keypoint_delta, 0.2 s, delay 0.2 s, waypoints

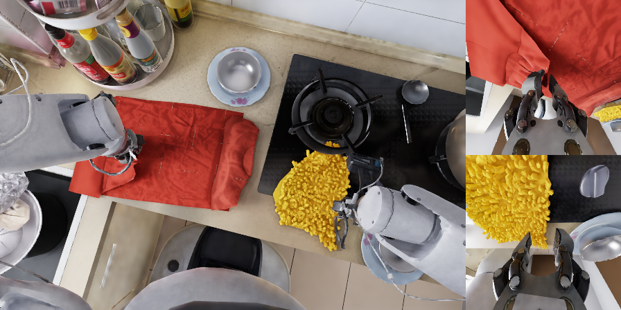R 275 745 -15, 1 100 3, 97 -1 -25, 45. L -252 750 135, -1 100 1, 92 0 39, 8. Camera 807, 0 99 16, 100 0 0

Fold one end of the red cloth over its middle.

R500500500496500501504500499 L503503498492500498507500505
